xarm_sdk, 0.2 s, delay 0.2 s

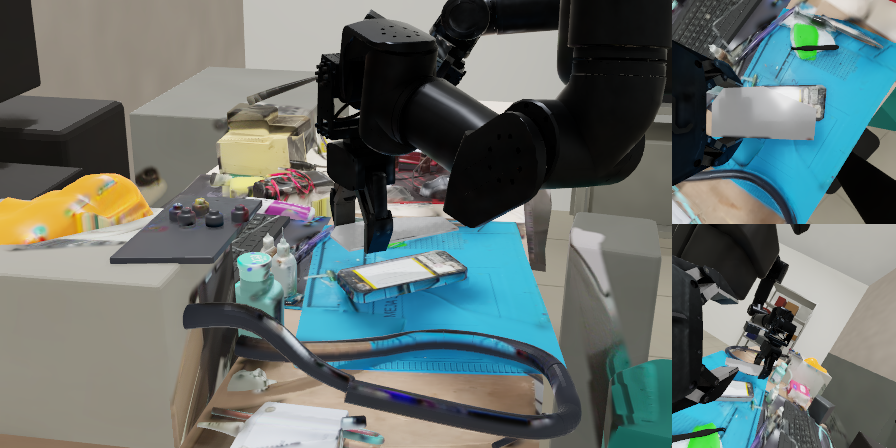R 232 -204 224, 0 100 0, 50 0 -86, 93. L 266 23 82, 0 1 -100, -63 78 1, 76. Camera 56 1077 524, 21 -91 -37, -98 -22 0
right.set_servo_cartesian([232.3, -204.2, 223.9, -89.8, -30.3, -0.4])
right.set_gripper_position(745)
left.set_servo_cartesian([266.5, 22.9, 82.3, 179.7, 0.3, -141.2])
left.set_gripper_position(607)

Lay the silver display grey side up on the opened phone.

right.set_servo_cartesian([232.4, -204.1, 224.0, -89.8, -30.2, -0.3])
right.set_gripper_position(753)
left.set_servo_cartesian([258.0, -10.8, 33.5, 179.8, 0.2, -141.3])
left.set_gripper_position(482)
